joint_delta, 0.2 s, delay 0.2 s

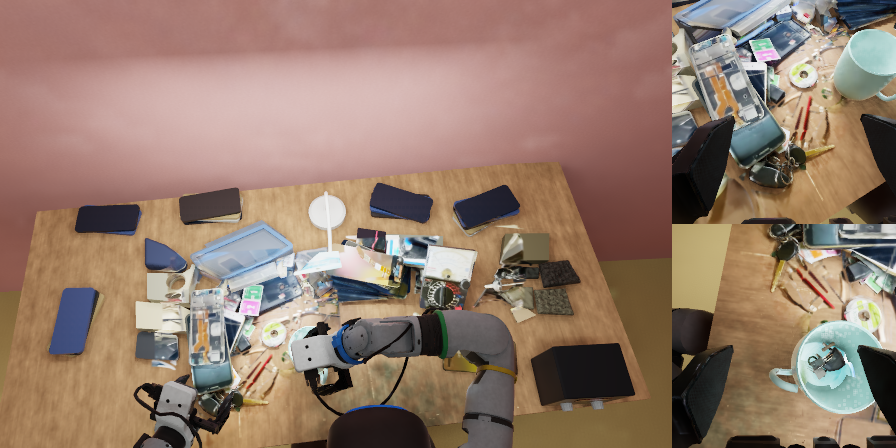R joints -90 -32 66 -17 72 55 18, 197 91 142, -10 60 -79, 98 19 2, 82. L joints 21 41 72 -49 -14 74 -83, 164 269 176, 75 -33 -57, -39 -92 3, 82. Camera 35 49 1030, 45 -2 -89, -6 -100 -1

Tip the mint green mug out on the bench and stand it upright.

R432513595514592473435500
